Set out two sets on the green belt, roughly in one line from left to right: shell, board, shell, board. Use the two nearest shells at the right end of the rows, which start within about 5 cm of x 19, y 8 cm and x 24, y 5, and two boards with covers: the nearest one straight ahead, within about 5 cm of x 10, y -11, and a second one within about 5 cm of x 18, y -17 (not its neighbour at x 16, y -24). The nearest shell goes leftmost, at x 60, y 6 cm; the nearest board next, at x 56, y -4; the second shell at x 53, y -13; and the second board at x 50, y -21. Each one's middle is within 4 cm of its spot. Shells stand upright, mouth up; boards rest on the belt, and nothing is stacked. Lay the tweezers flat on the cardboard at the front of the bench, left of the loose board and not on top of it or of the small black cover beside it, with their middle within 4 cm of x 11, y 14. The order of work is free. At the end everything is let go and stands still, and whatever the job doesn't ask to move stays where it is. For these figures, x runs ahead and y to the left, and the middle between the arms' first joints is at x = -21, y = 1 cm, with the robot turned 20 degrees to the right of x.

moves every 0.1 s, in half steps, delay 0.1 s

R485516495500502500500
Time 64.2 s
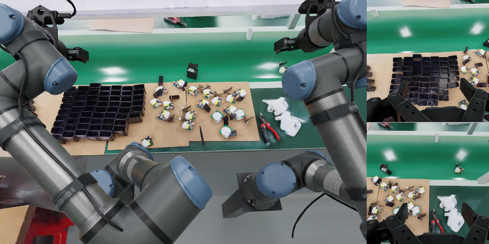C563 R588649392499586550600499504088 L407648382494587550600505503087

R468532491499506501500
R437562482497512500495
R419578476496516501495
R402594470496518501492
R401596471496518501500
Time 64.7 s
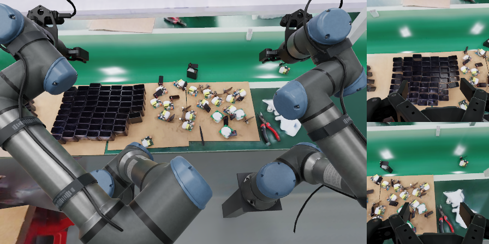C563 R577661389502587549600500496082 L407648382494587550600505503087

R399598470496518501493
R401598471496518501500
R401598471496518501493
R399598473496518501500
R398598471494518500493
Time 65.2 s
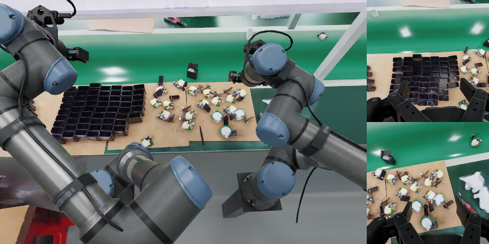C563 R554683382508589545598501482073 L407648382494587550600505503087

R398598471496518501500
R399598470496518501494
R401598471496518501500
R399598470494518500494
R399600470494518500500
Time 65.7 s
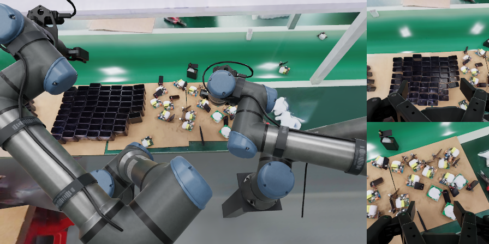C563 R531705376513591540595501468065 L407648382494587550600505503087

R399600470496518501494
R399600470496516501500
R401598471497510500500
R401596471
R420574478
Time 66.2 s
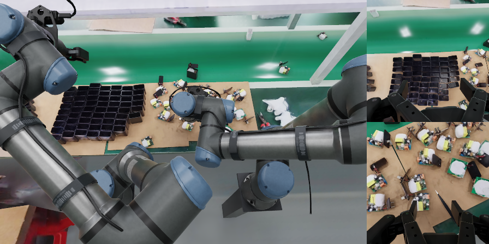C563 R508728369517592535590500457059 L407648382494587550600505503087

R440556482
R471526492
R486510497
hold
hold
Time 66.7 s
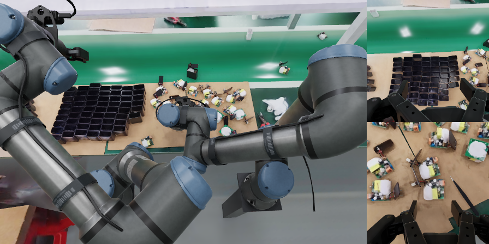C563 R499737366517592535590500457059 L407648382494587550600505503087

hold
R507516505
R512534508500496500500
R518554516
R515560519
R512552519
R509540513
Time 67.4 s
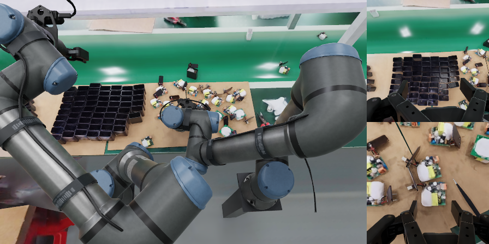C563 R501745369516592535591500459059 L407648382494587550600505503087

R508528512
R508528512
R504518507500500500460
R503510503500500500460
R503502500500500500460
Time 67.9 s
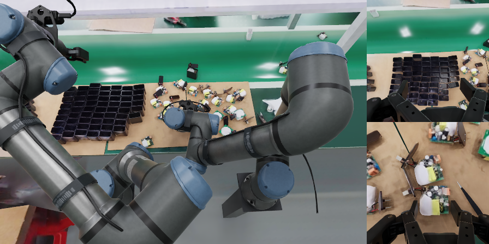C563 R502751371516592535591500459049 L407648382494587550600505503087

R503502500500500500460
R503502500500500500460
R503502500500500500460
R503486500
R503470500
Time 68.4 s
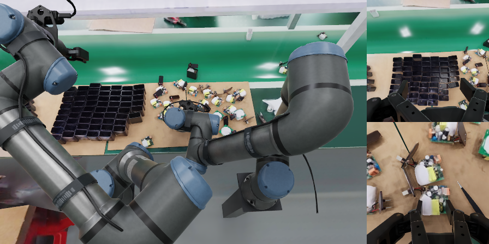C563 R502751371516592536591500459041 L407648382494587550600505503087

R500436500
R499416499
R497420500
R500440500
R500472500
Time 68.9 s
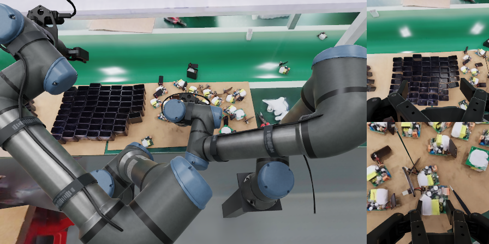C563 R503737371516592535591500459041 L407648382494587550600505503087

R500488500
hold
hold
R486500521501496499490
R474500543503490500490
R449500584504480499490
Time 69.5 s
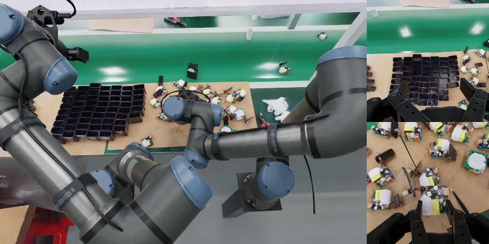C563 R501735373516592536592500460041 L407648382494587550600505503087

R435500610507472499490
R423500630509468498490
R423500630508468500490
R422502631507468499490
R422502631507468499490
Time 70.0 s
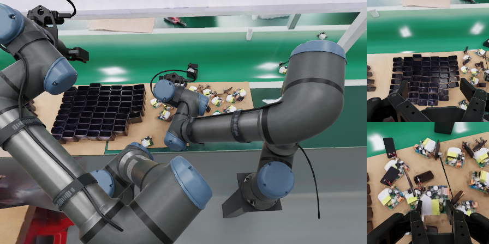C563 R486734399507590544598501481041 L407648382494587550600505503087

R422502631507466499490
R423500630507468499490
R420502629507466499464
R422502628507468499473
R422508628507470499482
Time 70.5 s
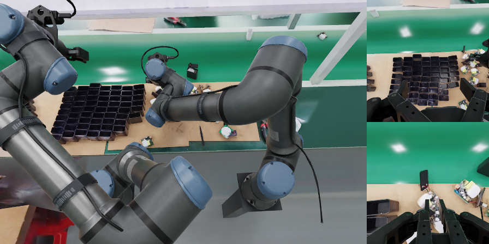C563 R468734428495587549600501507011 L407648382494587550600505503087

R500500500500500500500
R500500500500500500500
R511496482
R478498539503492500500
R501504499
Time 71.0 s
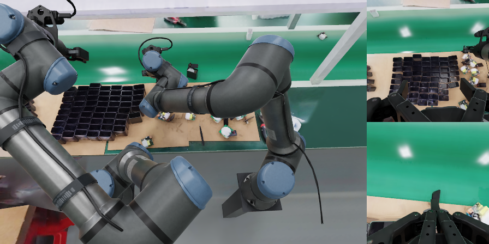C563 R463734437492586550599501515000 L407648382494587550600505503087

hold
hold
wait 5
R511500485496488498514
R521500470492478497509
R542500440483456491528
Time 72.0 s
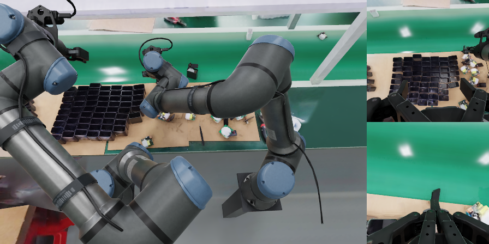C563 R463735436491587549598500519007 L407648382494587550600505503087

R556498422479442489516
R568500408477430486538
R568500408475430488525
R553500427481444488528
R541498447485460492517
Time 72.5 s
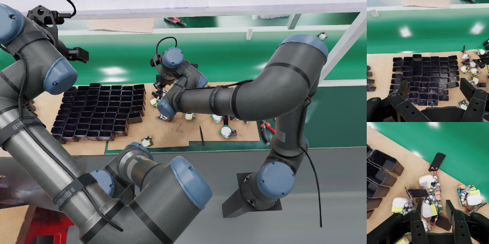C563 R476735418481595526579499561045 L407648382494587550600505503087

R521498475493480495508
R510498491497492500500
hold
hold
hold
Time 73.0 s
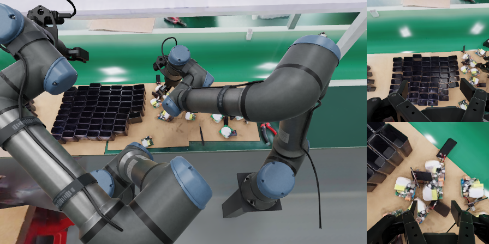C563 R480735413480596520570500571058 L407648382494587550600505503087

hold
R500518503499498499500
R497536506499496499500
R492556510
R490560512
R492552510
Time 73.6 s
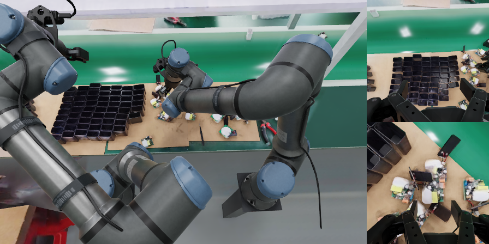C563 R479741414480596519569500572058 L407648382494587550600505503087

R493540507
R494530505
R494530505
R494526505
R494526505
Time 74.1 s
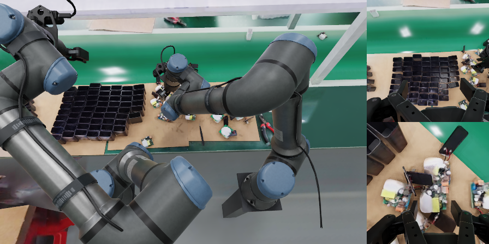C563 R478749416481596519569500572058 L407648382494587550600505503087

R496518504501498501460
R497510503501498501460
R499502501500498500460
R500504500499500499460
R500504500499500499460
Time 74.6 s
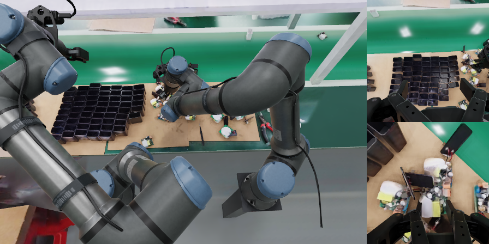C563 R477752416480596519568500573041 L407648382494587550600505503087

R500504500500500500460
R500492500
R500482500
R501470499
R499462501
R499446501
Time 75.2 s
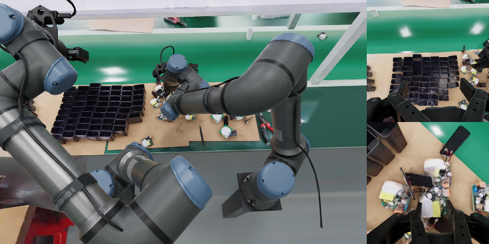C563 R477749416480596518568500573041 L407648382494587550600505503087

R497432503
R497428503
R499438501
R499462501
R499480501
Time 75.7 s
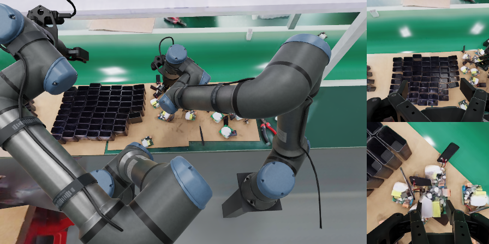C563 R477737416480596519568500573041 L407648382494587550600505503087

R499496501
R499496501
R499496501
R499496501
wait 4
R485500522506510503490
R471500545508522506490
R444502589518542511490
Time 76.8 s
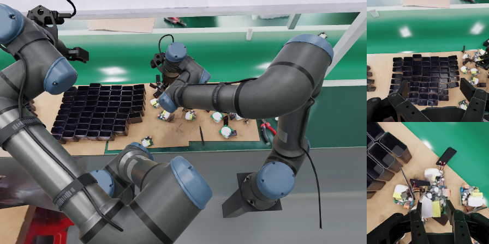C563 R476735419480596521571499571041 L407648382494587550600505503087

R428504614523554514490
R415508632525560515490
R415512632521558514490
R416532628505550506490
R421550624493544501490
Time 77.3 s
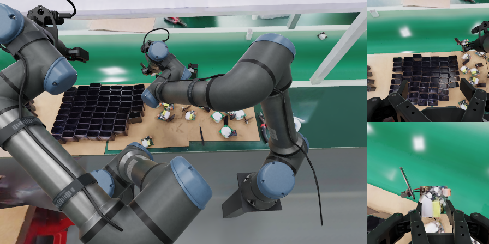C563 R459735445484588544593499536041 L407648382494587550600505503087

R427572616475534496490
R430584610466528493490
R451582577469516493490
R470572547479510495490
R492546515492504497515
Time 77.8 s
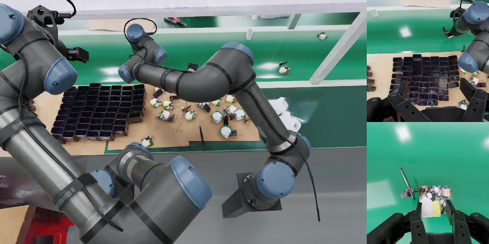C563 R443750469495595530599500514041 L407648382494587550600505503087

R495524507496502498515
R503510497500500500515
R500508497500500500509
R501508499
hold
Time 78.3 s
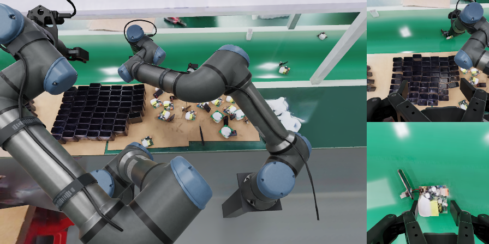C563 R443754470496596527599500513056 L407648382494587550600505503087

hold
R500504497
R500504497
hold
hold
hold
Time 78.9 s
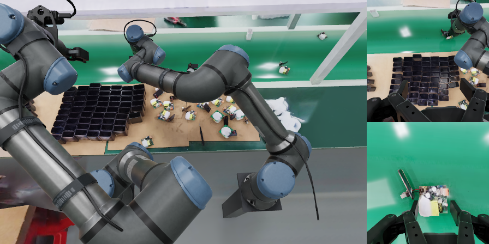C563 R443754470497596527599500513056 L407648382494587550600505503087

R502480490
R504460480503500500500
R521426449515500502500
R537408428525500504500
R561412404534500504500 L507520499500510500495
R574426400535502506500 L514542498500520500495
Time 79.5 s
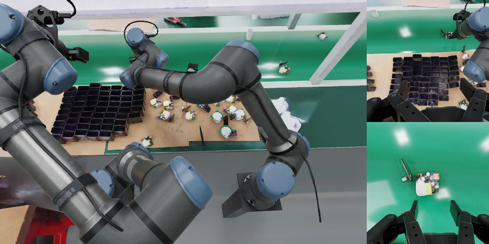C563 R448743460496593537599499513056 L407648382495587550600505503087

R584450391528506504500 L527582494499540499485
R586460386518510505500 L536608492499552499490
R585478382504514502500 L544628489499562499480
R585488379496516501500 L546630491499564499490
R583494381490518501500 L546632491499566499479
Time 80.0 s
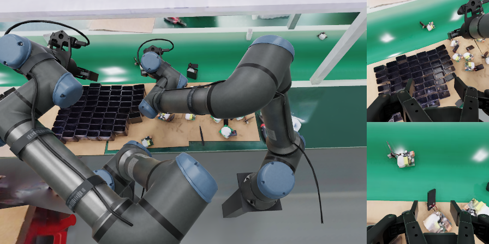C563 R466734434497586551600500506056 L414669381513587548595504468067

R585496379490520501500 L544634489497566497489
R583496378490520501500 L544634489499564496479
R585496376490520501500 L544634489499564496490
R585496379490518501500 L544634489500564497479
R585498379490518501500 L546634488499566499489
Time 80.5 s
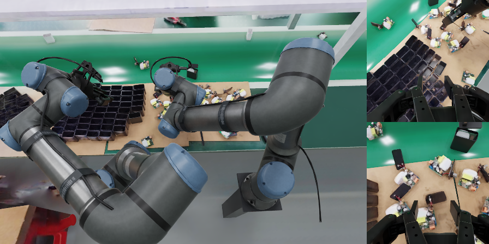C563 R486734407504590543600500490056 L424700378536587534566502425039

R583502381493514501500 L543630488499564499480
R582504379493510501500 L543628488499562499490
R565506405 L533600492499548499486
R549504429 L526576493499538499500
R524502467 L511536498499518499500
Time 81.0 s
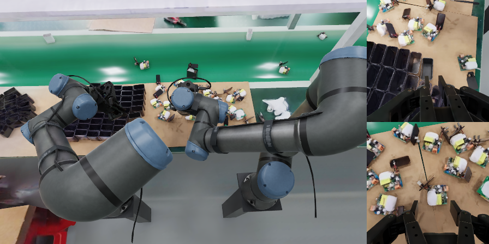C563 R503735382507592538598500482056 L433727376548587513526500403016

R509500486 L506518497500508500500
hold
hold
hold
hold
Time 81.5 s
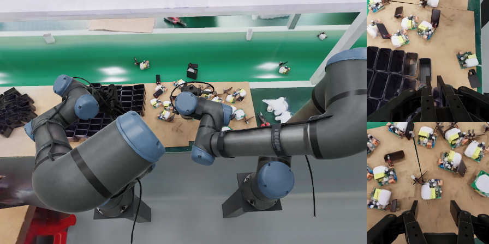C563 R505735379507592538598500482056 L434730376549586511521500402014

R501516507 L513520502
R502536514 L524538505
R505560523 L532552509
R506568527 L531550507499498499500
R507558523 L527544505
R506544516 L522536504
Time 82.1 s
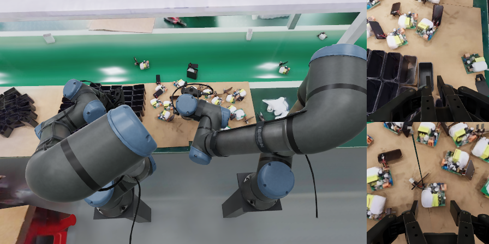C563 R506745383507592538598500482056 L439739377549587511521500402014

R504530510 L517528504
R504530510 L515528502
R504520504500500500460 L510518502500500500486
R504512502500500500460 L507510502500500500486
R501502499500500500460 L501500501500500500487
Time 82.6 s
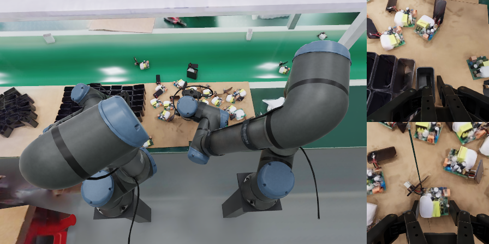C563 R506751385507592538598500482047 L443744378549587511521500402007

R501502499500500500460
R501502499500500500460
R501502499500500500460
R501486499 L500484500
R501470499 L500468500
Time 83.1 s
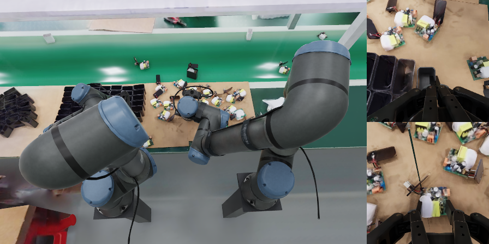C563 R506751385507592538598500482041 L443744378549587510521500402002

R500434500 L499436501
R499412501 L499416501
R496416501 L499420501
R497440500 L499440501
R497472500 L499472501
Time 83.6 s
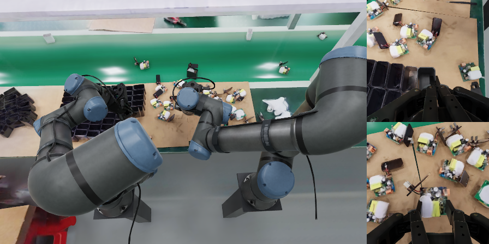C563 R507737385507592538598500482041 L443730378549586510521500402002

R499486501 L499486501
hold
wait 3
R492498521501500499490 L493500525500488500498
R485498540503498500490 L486500548500476500498
R472500582507494499490 L474500594501454499498
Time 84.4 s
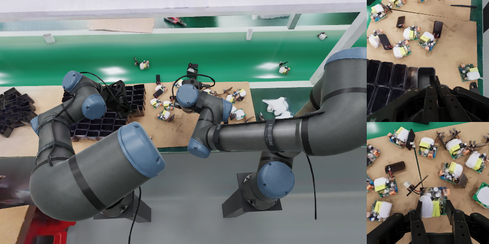C563 R506734387507592539598500482041 L442728380549587512525500403002

R464502609507490499490 L468500622501442499498
R454502631509488498490 L462500643501432499498
R454500634509490498490 L462500643501430499498
R454500634510490499490 L461500644501430499498
R454500634510490499490 L459502645501430499498
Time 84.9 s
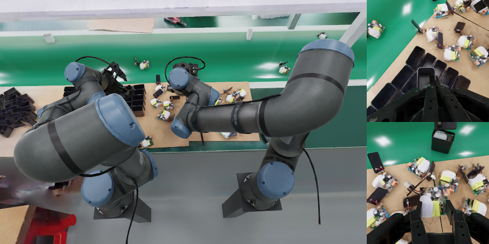C563 R497734413505589545599500489041 L434727408537586535567501426002

R456502632508488500490 L459504645500430497498
R454502634509488498490 L461504644503430497498
R459510633504492499490 L461514641501436499498
R461518633 L462522640500444500498
R476538631496502501490 L463542637497458500498
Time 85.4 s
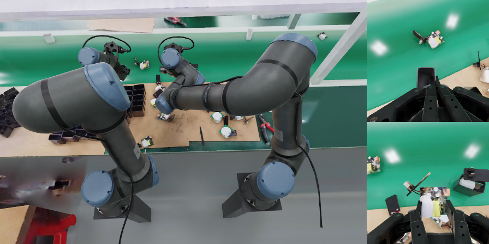C563 R486735443501586550600500497041 L425728441515585551596501471002

R483554627490508501490 L464554633497468500498
R495570619484514501490 L466566626496476498498
R498574613479518500490 L468568622494480500498
R502570577484514501490 L479562587497488500498
R501560545490508501490 L488558552497494500498
